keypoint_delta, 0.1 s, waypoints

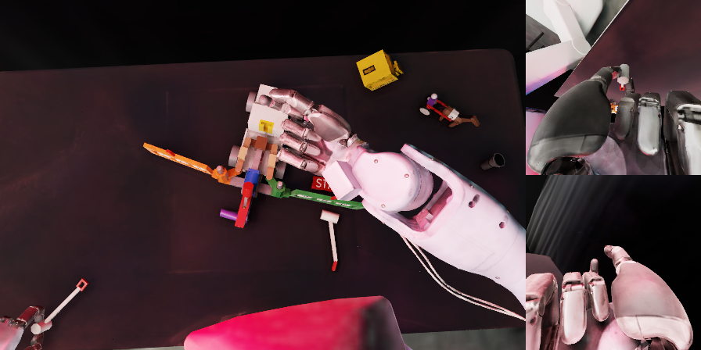R 11 627 244, -83 -44 35, 43 -90 -11, 26, tips -51 -71 199, -47 -105 198, -28 -75 101, -8 -76 93, 11 -84 84. L -410 881 -102, 15 97 16, -9 -15 98, 17, tips -45 82 193, -44 108 192, -28 79 97, -7 80 91, 12 87 82. Camera 946, 0 98 20, 100 0 0

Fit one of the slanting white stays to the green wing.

R505503499497507499499498496t500499500i500501500 L512488508506501483502496516m500500500r500500500
